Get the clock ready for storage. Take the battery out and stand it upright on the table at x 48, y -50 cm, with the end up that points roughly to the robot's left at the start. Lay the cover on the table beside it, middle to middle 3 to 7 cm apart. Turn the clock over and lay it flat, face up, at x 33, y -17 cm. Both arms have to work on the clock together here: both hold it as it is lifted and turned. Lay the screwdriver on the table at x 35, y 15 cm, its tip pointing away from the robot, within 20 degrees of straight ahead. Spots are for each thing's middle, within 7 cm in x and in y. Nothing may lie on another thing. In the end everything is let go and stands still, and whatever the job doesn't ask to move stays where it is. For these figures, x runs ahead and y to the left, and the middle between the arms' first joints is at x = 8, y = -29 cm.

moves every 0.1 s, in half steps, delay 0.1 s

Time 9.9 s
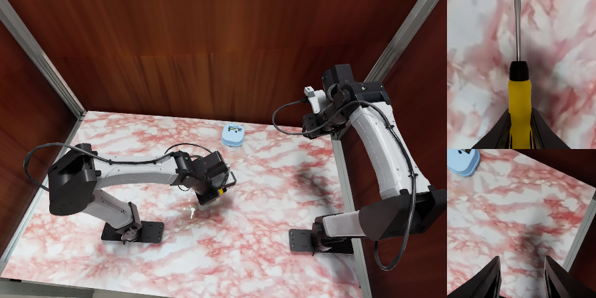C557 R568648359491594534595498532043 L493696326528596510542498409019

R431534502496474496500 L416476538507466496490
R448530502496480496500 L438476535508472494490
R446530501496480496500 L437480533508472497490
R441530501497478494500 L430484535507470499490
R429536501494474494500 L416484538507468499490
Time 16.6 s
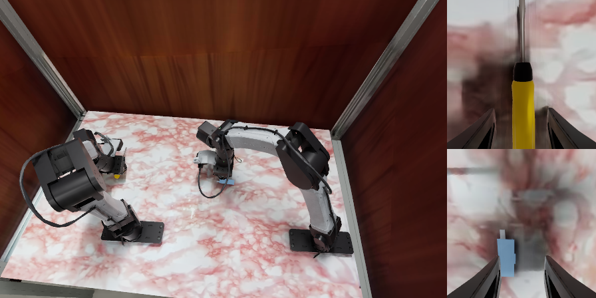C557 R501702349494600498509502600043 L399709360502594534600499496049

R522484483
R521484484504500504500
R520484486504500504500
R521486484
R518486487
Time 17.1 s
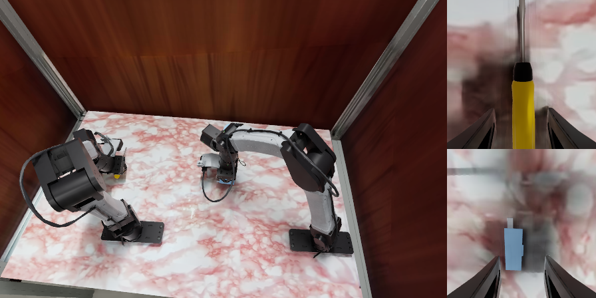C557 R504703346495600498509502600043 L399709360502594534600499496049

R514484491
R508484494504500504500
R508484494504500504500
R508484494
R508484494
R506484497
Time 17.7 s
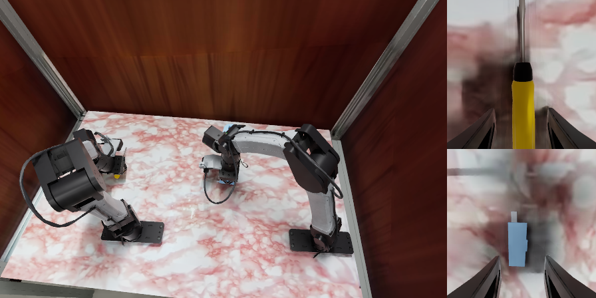C557 R506702345494600499509502600043 L399709360502594534600499496049

R504492499
hold
hold
hold
hold
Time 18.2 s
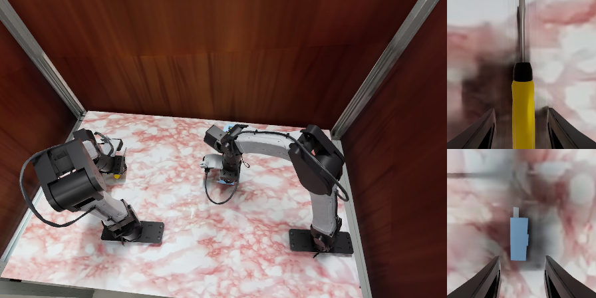C557 R506701345493600500509501600043 L399709360502594534600499496049

hold
R497514497500504500500
R494524492500506500500
R496530487499510499500
R500530492497508497500
R503530497499508496500
R504532499499506496500
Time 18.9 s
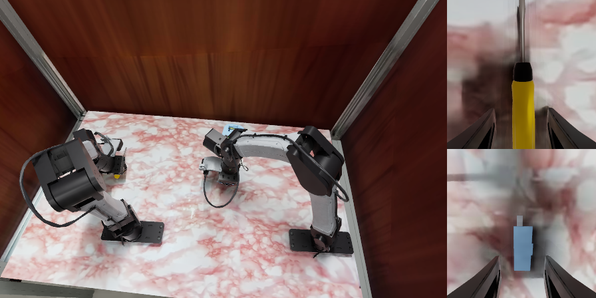C557 R504703344490600501510500599043 L399709360502594534600499496049

R506532497497504494500
R508534497496504493500
R508536497496504493500
R510538496496504493500
R510538496494504492500
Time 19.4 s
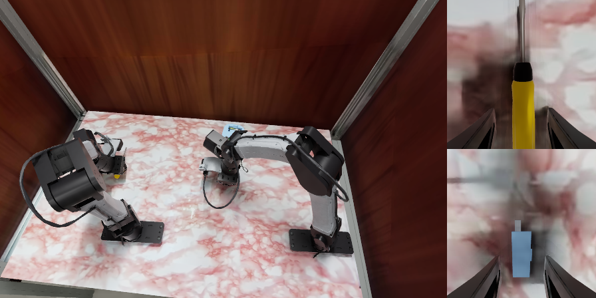C557 R504705344489599502511499599043 L399709360502594534600499496049

R510534496494502492500
R508532497494502492500
R508528497494502492500
R508528497496504493500
R508528497496504493500
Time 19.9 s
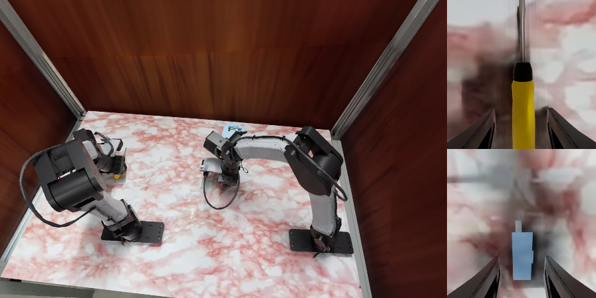C557 R504706344490599502511499599043 L399709360502594534600499496049

R507522499497504494500
R504514499499502496468
R504508499499502496468
R504508499497500497485
R504508499497500497493
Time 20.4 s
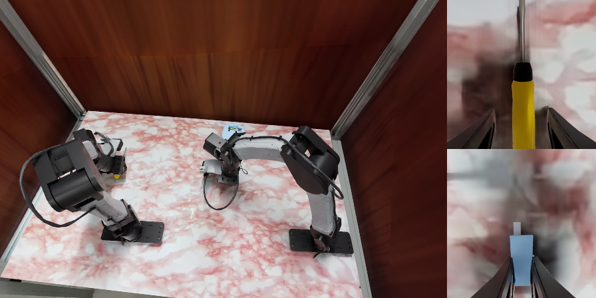C557 R505708344491600501512500599019 L399709360502594534600499496049

R504508499497500497493
R504508499499500496493
R504508499
R504508499
R503508500
R503508497
R501508499
R501508499
R503508497
R501508499
R507484501
R511460506
R530430524
R539404549504500507490
R545398572510498513490
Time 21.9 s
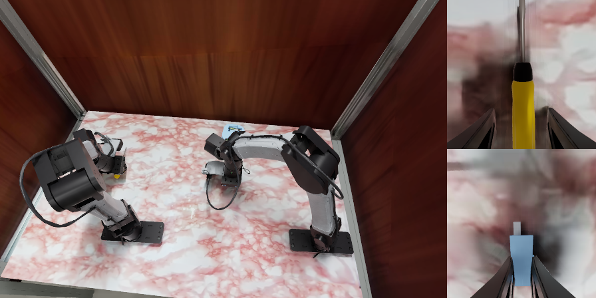C557 R510707342499600495513505599019 L399709360502594534600499496049

R545398580514496517490
R546410573514492517490
R552426567513492513490
R556436566513492513490
R556438569513490513490
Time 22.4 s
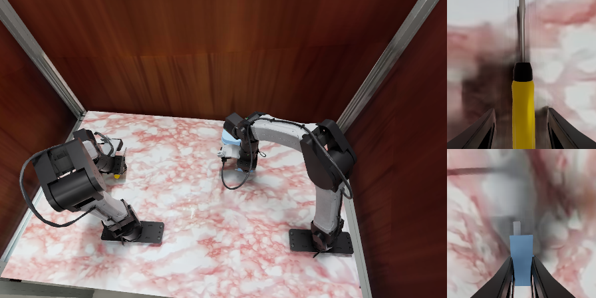C557 R523698353498600495515505599019 L399709360502594534600499496049

R559444569513490513490
R560448570513490513490
R562452569513490513490
R560462567513490513490
R560472564511490511490
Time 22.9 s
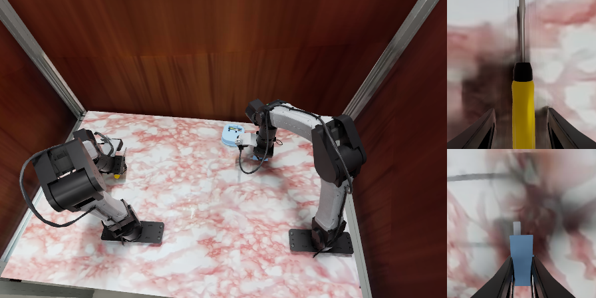C557 R538696364497600496515505599019 L399709360502594534600499496049

R559482563510490510490
R553500560509490511490
R544514555507490510490
R534518548507490510490
R523510537506490508490
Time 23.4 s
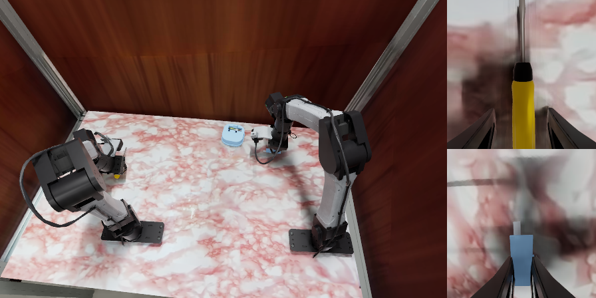C557 R552699373496600497514504599019 L399709360502594534600499496049

R513508527506492508490
R506510523506494508490
R504512518506496508490
R504512510501498507490
R506510503500498506490
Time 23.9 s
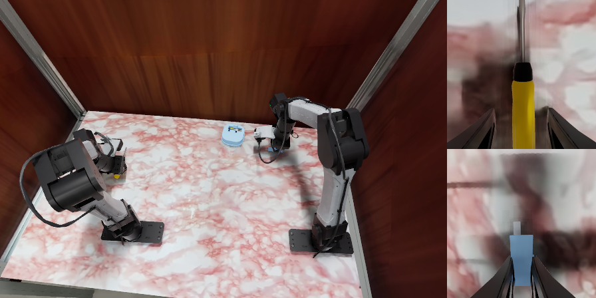C557 R554704377495600499511501599019 L399709360502594534600499496049

R504510501500498506490
R504510501501498507490
R504510501500498506490
R503508500500498506490
R501508501500500506490
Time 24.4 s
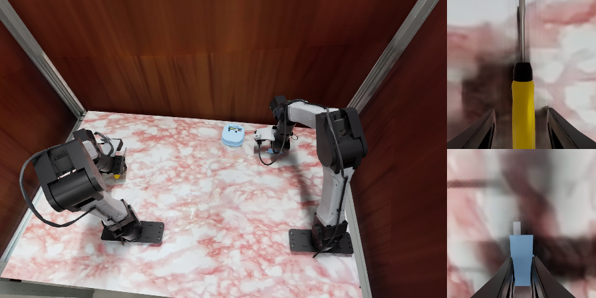C557 R555707377495600499510501599019 L399709360502594534600499496049

R501502501501500507490
R501498501500500506490
R503496500500500506524
R501496501500500506524
R501496501500500506516
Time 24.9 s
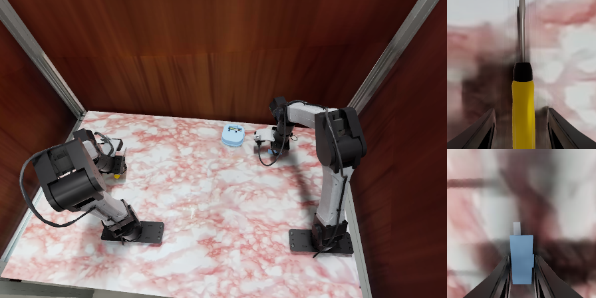C557 R555708377495600499510501599033 L399709360502594534600499496049

R501496501500500506500
R501496501
R500496500
R500496500
R499496501
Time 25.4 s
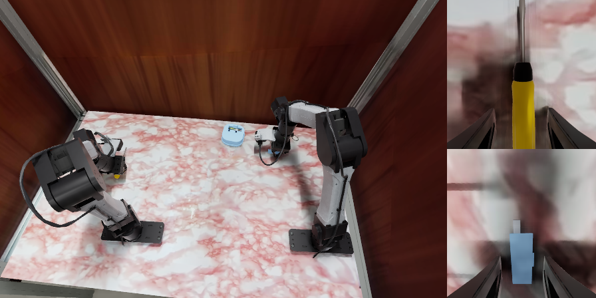C557 R555708377493600498511502599041 L399709360502594534600499496049

R499496501
R499496501
R499496501
R499496501
R499496501
R499496501
R499496501
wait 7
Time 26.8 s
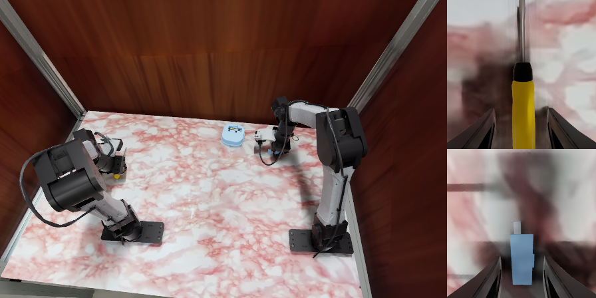C557 R555708377492600498510502599041 L399709360502594534600499496049

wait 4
R501488501 L500484500
R501478501 L501470499
R501466501 L499446501
R500460503 L492424514
R482450519 L486416523507500504500
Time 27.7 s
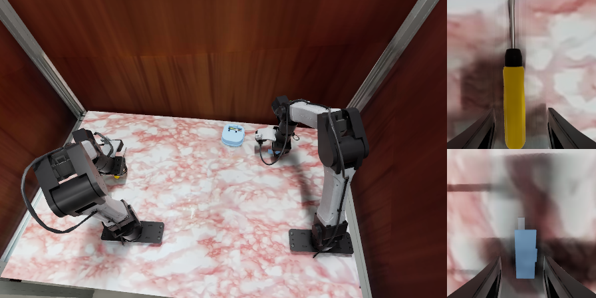C557 R555706376492600497510503599041 L401705357504595530600497496049

R462442533507500501500 L485418524509500506500
R441442546509504503540 L506432523506500506481
R421452543506504503540 L524440524504500504481
R421466538503506503536 L534448522504500504490
R421486535497510503518 L541454524507504501500
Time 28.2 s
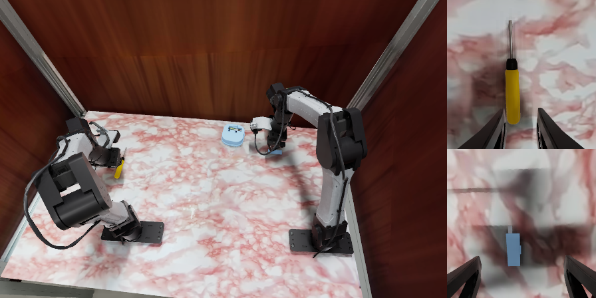C557 R547693382490600503510498599085 L403693358504595532600497494030

R421498532494512503508 L545456522507510499500
R418498535496512504500 L548458522508514497500
R413498535496512504500 L550458526511520494500
R410500535494512506500 L553460526514524491500
R411504533494512506500 L551462525514528489500
